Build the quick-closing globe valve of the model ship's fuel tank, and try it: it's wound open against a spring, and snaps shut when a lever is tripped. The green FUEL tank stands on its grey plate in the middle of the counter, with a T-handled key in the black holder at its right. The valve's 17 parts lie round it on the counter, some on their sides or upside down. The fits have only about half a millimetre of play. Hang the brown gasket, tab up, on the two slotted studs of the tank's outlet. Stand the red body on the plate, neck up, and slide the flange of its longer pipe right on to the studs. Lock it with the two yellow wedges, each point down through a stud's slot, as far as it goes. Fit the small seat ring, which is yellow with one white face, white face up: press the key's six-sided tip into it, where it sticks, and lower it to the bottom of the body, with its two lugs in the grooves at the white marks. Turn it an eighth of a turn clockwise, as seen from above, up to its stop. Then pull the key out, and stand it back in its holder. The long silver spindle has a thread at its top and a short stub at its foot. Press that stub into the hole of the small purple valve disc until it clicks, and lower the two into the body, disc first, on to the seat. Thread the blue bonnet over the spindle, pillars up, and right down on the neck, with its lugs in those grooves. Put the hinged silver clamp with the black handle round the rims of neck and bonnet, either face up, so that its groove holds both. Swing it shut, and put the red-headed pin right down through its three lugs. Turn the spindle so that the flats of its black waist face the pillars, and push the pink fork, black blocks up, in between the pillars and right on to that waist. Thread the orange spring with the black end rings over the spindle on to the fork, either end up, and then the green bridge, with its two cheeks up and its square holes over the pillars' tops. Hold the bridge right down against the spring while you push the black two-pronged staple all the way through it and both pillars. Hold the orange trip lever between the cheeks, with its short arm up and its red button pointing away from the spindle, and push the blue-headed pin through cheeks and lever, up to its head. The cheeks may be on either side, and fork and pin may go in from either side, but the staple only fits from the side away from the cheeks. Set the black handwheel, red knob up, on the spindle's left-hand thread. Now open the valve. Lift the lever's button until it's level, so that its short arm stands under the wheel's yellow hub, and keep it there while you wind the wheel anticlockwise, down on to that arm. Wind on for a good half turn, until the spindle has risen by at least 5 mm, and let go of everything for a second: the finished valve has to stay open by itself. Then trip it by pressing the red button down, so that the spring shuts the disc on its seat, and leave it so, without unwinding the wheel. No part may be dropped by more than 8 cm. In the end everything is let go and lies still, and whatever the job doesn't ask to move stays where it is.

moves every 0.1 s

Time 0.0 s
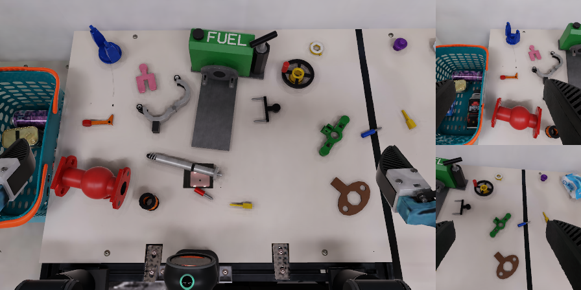C573 R563598274503565576600492503094 L417598277499564577600501500094

R501513507494497498460
R502527514489495497460
R502526513489495497472
R500532514487493497492
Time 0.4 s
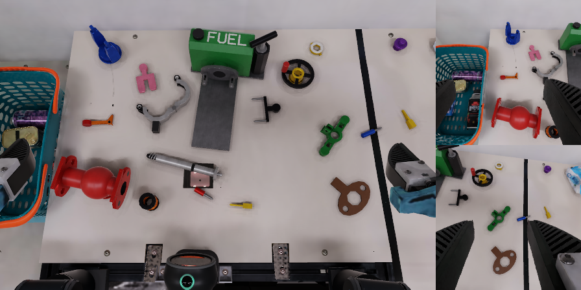C573 R564604277502572570599490507054 L417598277499564577600501500094

R501535515486492496500
R501533514487493496500
R501536513486492496500
R500538513485492495500
